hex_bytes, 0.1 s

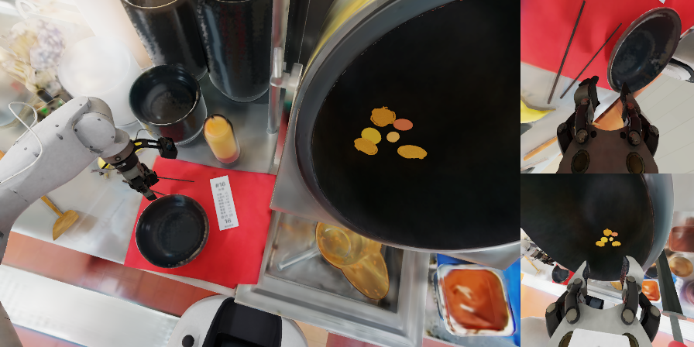R 329 293 68, -5 58 82, 99 15 -5, 57. L -298 772 207, 21 91 -37, 45 -42 -79, 38. Camera 872, 0 95 32, 100 0 0

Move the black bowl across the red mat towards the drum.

7F17EF8107F37FD7ED8877F97FA7F580C7F47FFAF6
